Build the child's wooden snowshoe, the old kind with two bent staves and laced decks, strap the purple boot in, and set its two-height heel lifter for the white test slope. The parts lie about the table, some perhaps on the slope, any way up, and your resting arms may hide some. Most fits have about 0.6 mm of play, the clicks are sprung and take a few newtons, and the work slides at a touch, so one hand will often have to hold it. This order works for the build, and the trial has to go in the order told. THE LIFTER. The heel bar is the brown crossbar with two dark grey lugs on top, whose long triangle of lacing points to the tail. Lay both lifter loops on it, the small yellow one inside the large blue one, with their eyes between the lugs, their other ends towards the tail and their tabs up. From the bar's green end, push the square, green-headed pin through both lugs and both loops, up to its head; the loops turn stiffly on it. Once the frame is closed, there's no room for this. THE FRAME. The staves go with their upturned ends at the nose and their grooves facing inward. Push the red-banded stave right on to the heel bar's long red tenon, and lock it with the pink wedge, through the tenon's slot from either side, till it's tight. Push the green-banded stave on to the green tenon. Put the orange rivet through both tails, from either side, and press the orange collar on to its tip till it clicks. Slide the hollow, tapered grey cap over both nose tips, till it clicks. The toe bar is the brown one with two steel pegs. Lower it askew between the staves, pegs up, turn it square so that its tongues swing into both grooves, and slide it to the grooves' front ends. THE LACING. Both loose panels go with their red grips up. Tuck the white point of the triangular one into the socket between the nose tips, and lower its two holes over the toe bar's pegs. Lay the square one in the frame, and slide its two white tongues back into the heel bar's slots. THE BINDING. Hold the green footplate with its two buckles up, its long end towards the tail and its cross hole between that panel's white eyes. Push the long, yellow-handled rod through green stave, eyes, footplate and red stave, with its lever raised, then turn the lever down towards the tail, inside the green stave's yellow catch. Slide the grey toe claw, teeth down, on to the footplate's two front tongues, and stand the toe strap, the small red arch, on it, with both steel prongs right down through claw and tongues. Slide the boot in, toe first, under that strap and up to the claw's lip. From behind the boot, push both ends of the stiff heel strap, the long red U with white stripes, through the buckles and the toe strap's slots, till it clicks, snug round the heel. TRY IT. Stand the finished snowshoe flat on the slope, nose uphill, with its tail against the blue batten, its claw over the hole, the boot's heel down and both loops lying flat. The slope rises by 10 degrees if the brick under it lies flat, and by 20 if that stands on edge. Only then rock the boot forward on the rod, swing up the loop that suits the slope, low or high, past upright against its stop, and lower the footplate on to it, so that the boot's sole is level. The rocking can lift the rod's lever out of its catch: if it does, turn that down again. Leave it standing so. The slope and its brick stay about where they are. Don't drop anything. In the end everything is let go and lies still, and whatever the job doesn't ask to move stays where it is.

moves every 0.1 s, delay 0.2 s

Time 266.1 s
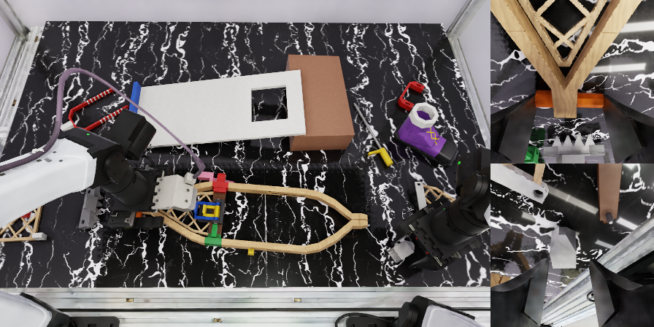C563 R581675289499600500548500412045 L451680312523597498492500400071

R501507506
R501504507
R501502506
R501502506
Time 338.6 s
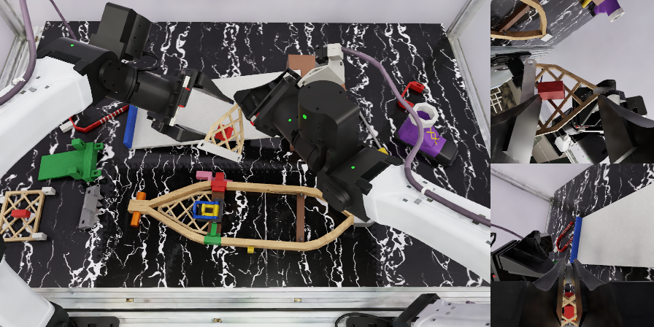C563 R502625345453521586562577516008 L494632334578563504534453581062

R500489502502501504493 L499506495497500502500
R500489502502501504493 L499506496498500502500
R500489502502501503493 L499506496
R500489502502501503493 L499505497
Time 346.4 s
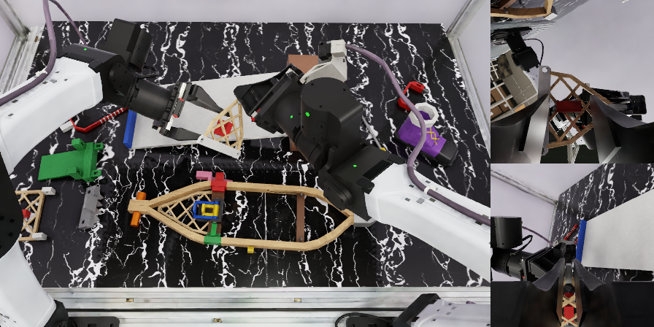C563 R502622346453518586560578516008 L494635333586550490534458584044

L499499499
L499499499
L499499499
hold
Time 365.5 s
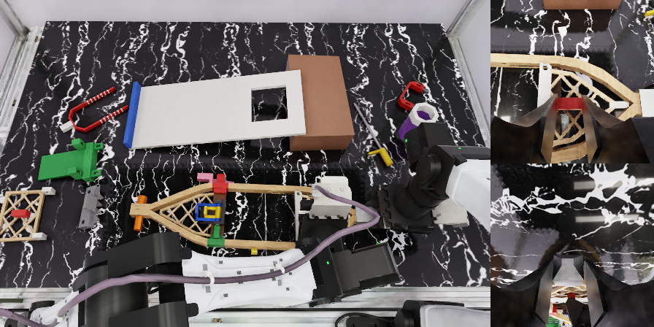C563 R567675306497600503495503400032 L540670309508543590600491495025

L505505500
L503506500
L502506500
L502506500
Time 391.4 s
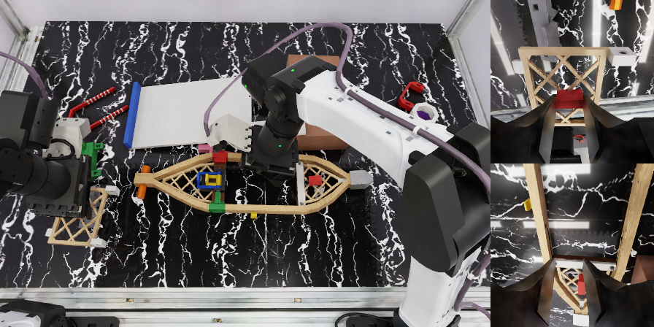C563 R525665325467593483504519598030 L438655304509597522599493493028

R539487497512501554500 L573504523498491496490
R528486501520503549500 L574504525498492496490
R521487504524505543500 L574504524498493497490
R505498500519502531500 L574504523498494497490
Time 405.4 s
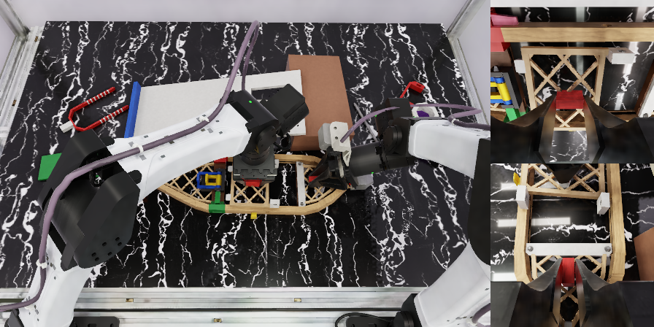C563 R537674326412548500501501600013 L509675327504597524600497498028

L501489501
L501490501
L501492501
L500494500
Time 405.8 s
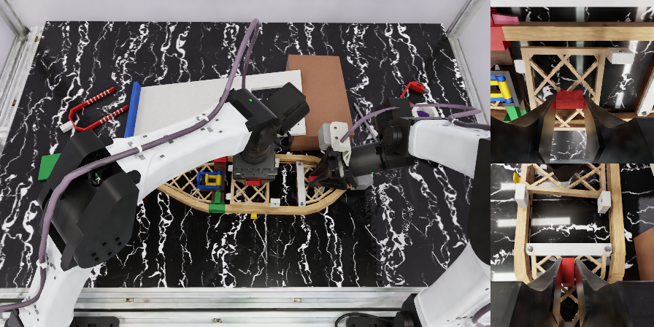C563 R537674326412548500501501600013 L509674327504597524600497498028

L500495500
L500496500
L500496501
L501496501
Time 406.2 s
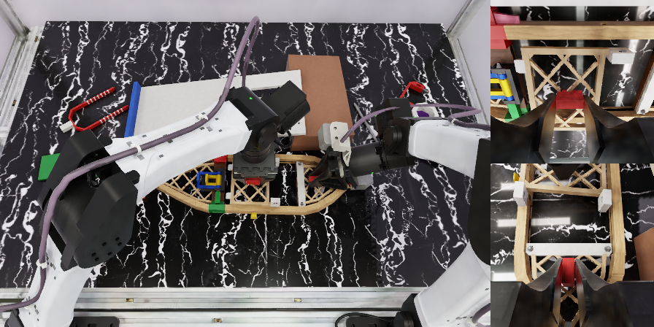C563 R537674326412548500501501600013 L509674327503597524600497498028

L500497501
hold
hold
hold
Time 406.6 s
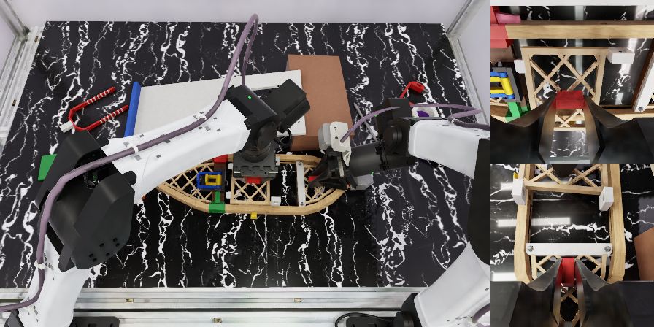C563 R537674326412548500501501600013 L509672327504597525600496498028

hold
L499500501500500496490
L498499501500499493490
L497498502500498490490
L496499503500497488490
L498502506500497490490
L498505507500497493490
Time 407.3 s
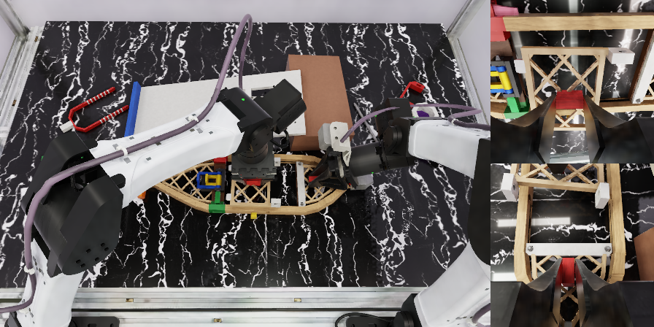C563 R537674326412548500501501600013 L509670325511596525599489497028

L501507507500498496490
L500508504
L498508503
L497508502
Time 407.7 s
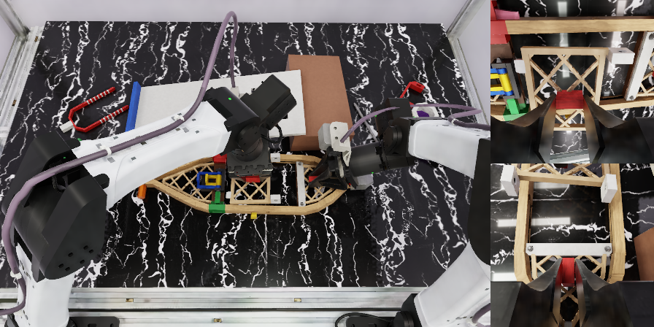C563 R537674326412548500501501600013 L509669327516595526599484498028

L497507502
L498505503
L499503502
L500503501
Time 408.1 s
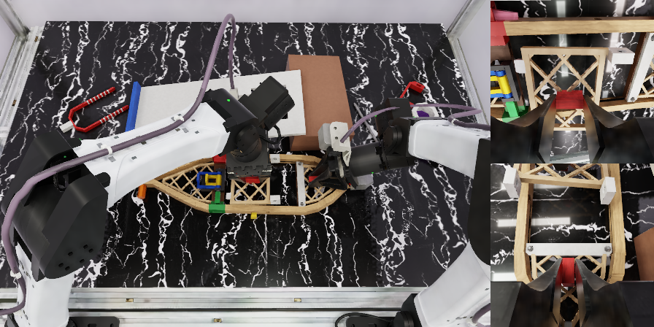C563 R537674326412548500501501600013 L508671327516595526599484499028

L500503499
L499503499
L499503499
L499503499
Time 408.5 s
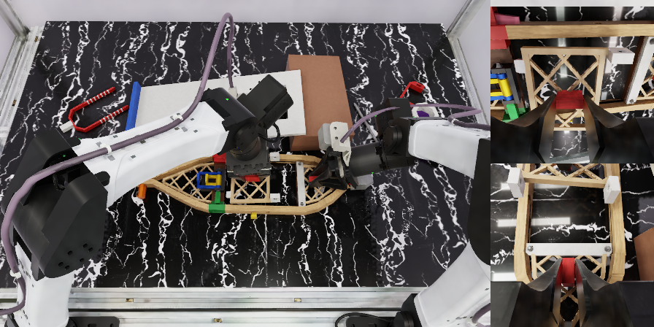C563 R537674326412548500501501600013 L508671328516595526599483500028

L500502499
L500502499
L500502499
L500502499
L500502499
L500502499
L500502499
L500502499
L500502499
L500502499
L500502499
R500501499 L499502501
L498501502
L498504502
L499508502
L499507502
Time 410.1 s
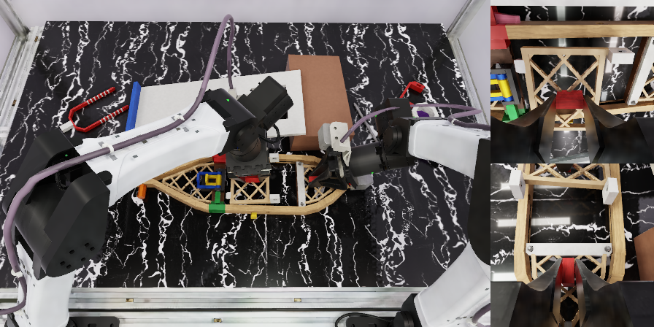C563 R537674326412548500501501600013 L508672327516595525599484500028

L499507503
L499503506
L500501510
L500503508506500499490
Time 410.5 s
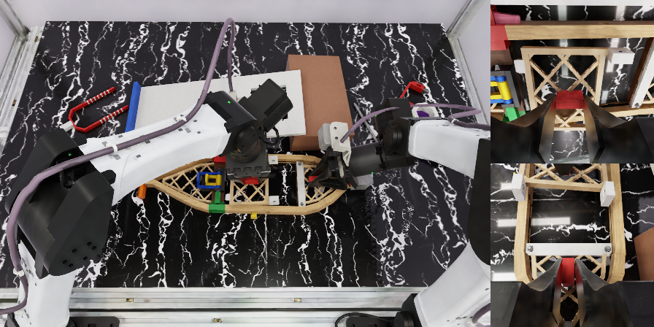C563 R537674326412548500501501600013 L508673327515596525599484500028

L501504506513500499490
L503506504512500502490
L500507505511500506490
L501510505508500510490
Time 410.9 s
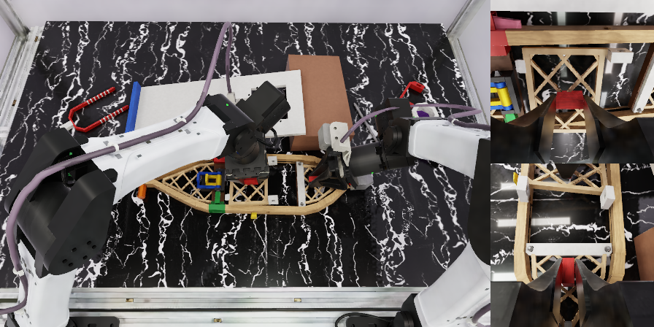C563 R537674326412548500501501600013 L508675328517594528598482500028

L501512504506500511490
L501515504504500512490
L501517504504500512490
L500516504503499510490
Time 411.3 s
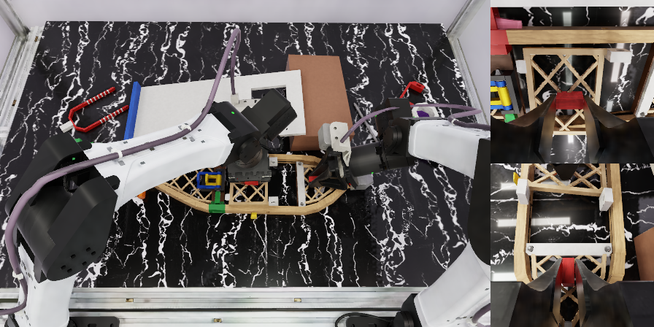C563 R537674326412548500501501600013 L508676328510594532600490499028

L500514504503499507490
L500512503503499505490
L500511504503499503490
L500511504503499503490
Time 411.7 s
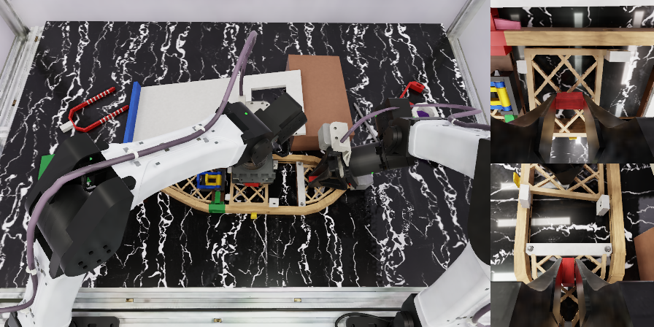C563 R537674326412548500501501600013 L508677328505594532600496498028

L500511503503499503490
L499511503503499503490
L500511504503499503490
L500511504503499503490
L500507503502499503490
L499503502
L500499502501500502490
L500495501
L500491500500500501490
L499487499
L500487500
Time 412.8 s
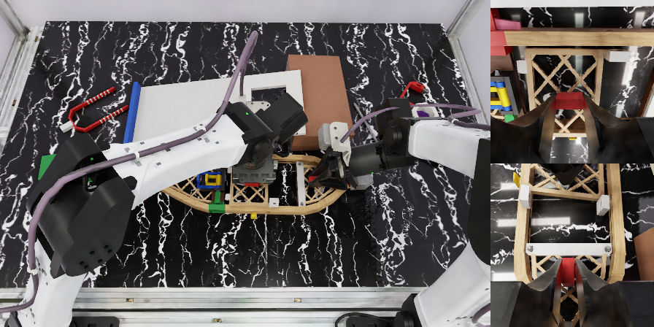C563 R537674326412548500501501600013 L508677328504595532600497498028

L501488501
L502489502
L503490502
L503489502
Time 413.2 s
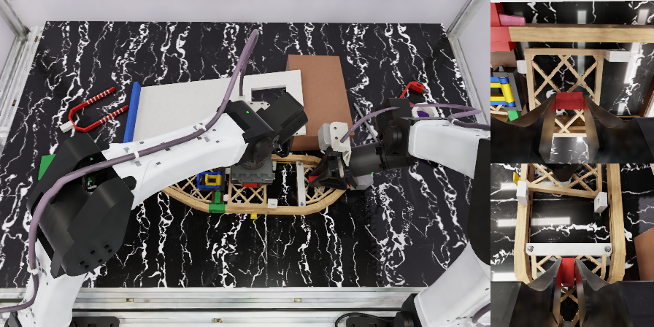C563 R537674326412548500501501600013 L507676327502595531600498498028

L503490502
L503491502
L502492502
L501494501
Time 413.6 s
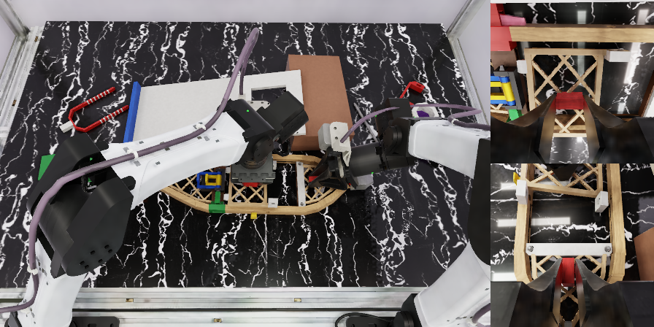C563 R537674326412548500501501600013 L508675327503595532600498498028

L501495501
L501496501
L501496501
L501496501
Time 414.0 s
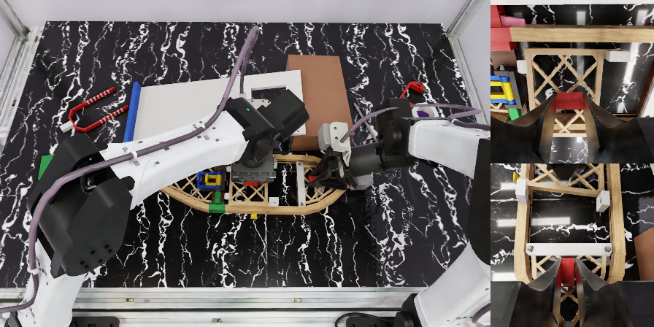C563 R537674326412548500501501600013 L508675328503595532600498498028

L501497501
L501497500
L501497501
L500497501
L500497501
L500497501
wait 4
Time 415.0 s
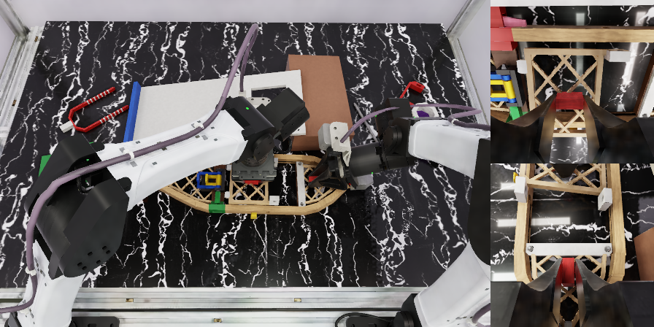C563 R537674326412548500501501600013 L508674328503594533600497499028

hold
L500499500500500496490
L499497501500500493490
L499495501500499490490
L498496501500499488490
L500500501499500490490
L500505503498499493490
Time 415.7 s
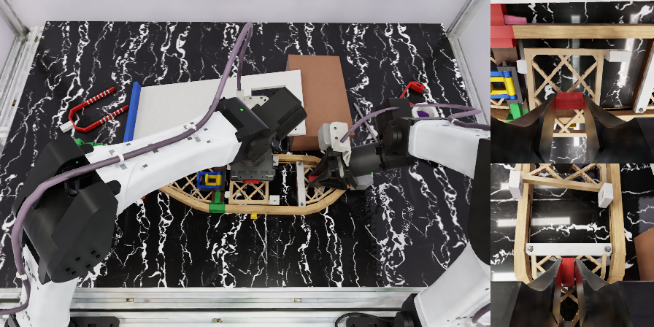C563 R537674326412548500501501600013 L508670327509593535600491498028

L501507504498499496490
L500509502498500497490
L499509500497500498490
L498510500497500498490
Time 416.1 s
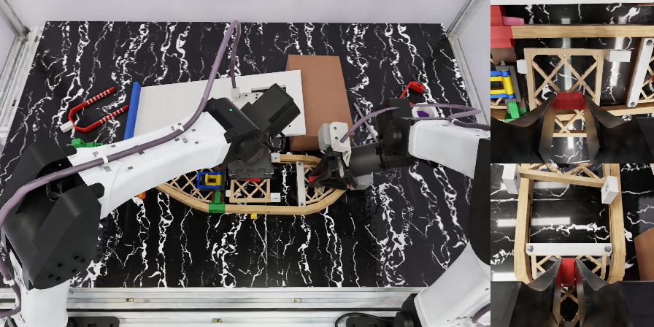C563 R537674326412548500501501600013 L509669328513592536599487498028

L497509500
L497507500
L499504500
L501503499
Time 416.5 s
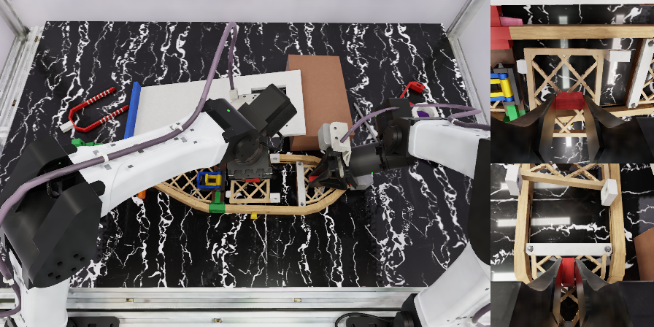C563 R537674326412548500501501600013 L508671328515593534599485499028

L500502499
L499502499
L499503499
L499502499
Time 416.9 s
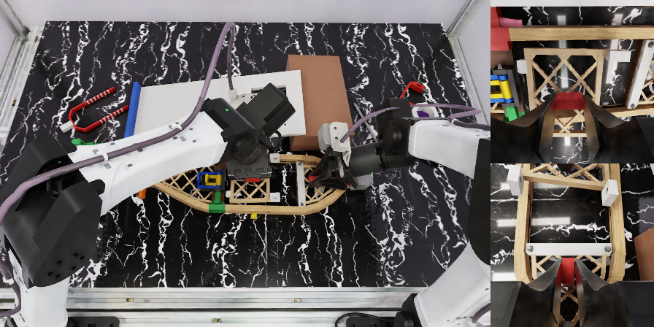C563 R537674326412548500501501600013 L508671328515593534599484499028

L499502499
L499502499
L499502499
L499502499
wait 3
L499501501504499500490
R501501499 L498500502507497500490
L499503503507497500490
L502499506507497498490
L502494507506498498490
L502493507506498498490
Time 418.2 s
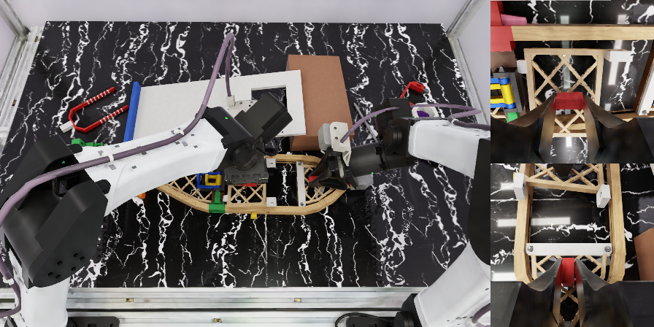C563 R537674326412548500501501600013 L507675327514593534599486499028

L502493510505498499490
L503493513505498499490
L503496511511498499490
R500501499 L503499508516498498490
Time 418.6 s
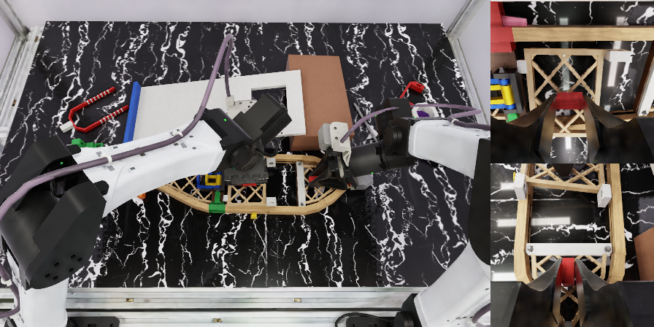C563 R537674326412548500501501600013 L507675328514592536599485499028

L503503505515498502490
L503506505512498506490
L503511505507498509490
L503514505504498510490
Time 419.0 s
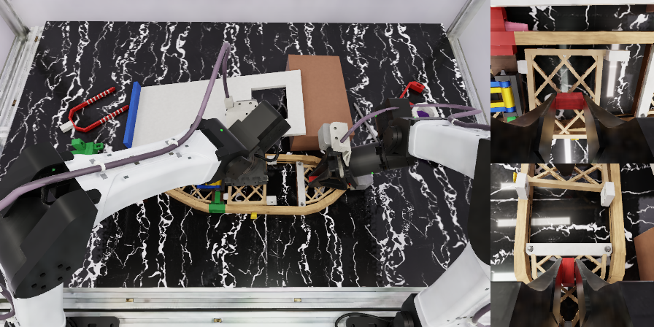C563 R537674326412548500501501600013 L507674328515588544599484498028

L503516505503498510490
L503518504503498511490
L503516503503498509490
L502513503502498506490
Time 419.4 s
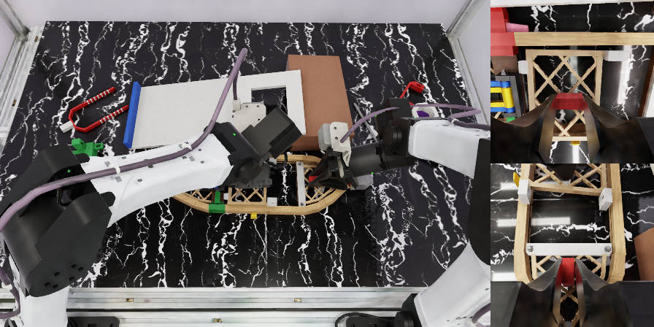C563 R537674326412548500501501600013 L507676328507588547600494497028

R500501499 L502511503502498503490
R500501498 L502510502
R500501499 L502510502
L502510502
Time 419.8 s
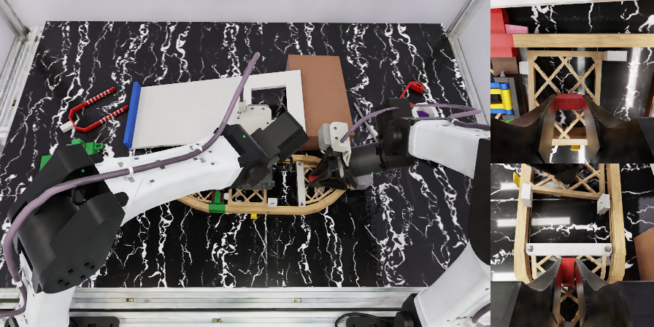C563 R537674326412548500501501600013 L508677329503587549600498497028

R500501498 L502510502
L502510502
L502510502
L501504502
L501498501500499501490
L500493500
L499487500500500501490
R500501499 L499488499
R500501499 L500488500
R500501499 L501488500
L501488500
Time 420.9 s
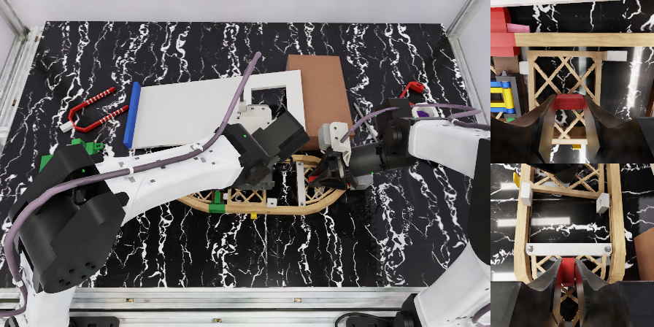C563 R537674326412548500501501600013 L507677328502588548600499497028

L500489500
L500489500
L500490500
L500491501
L500493501
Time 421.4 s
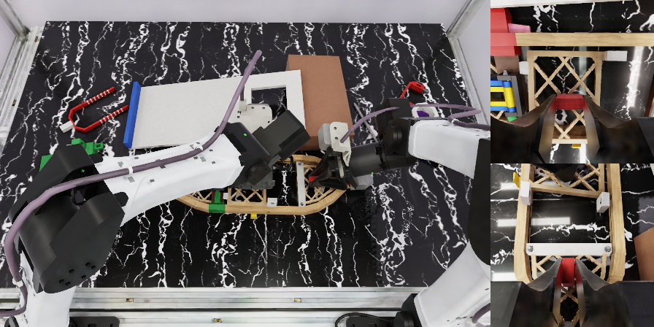C563 R537674326412548500501501600013 L507676328502588548600499497028

L500494500
L500495500
L500495501
L500495501
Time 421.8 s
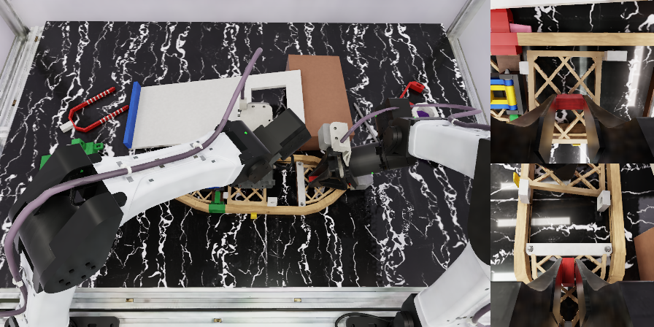C563 R537674326412548500501501600013 L507675328502588548600499497028

L500496501
L500497501
hold
hold
R500501499
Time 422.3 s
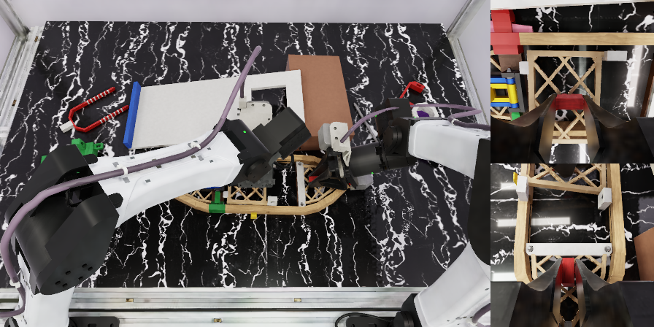C563 R537674326412548500501501600013 L507674328502588548600499497028

hold
L501498501500499496490
L501495501500498491490
L502493501500498488490
L503492502499497484490
L506496502498498486490
L506501503498498489490
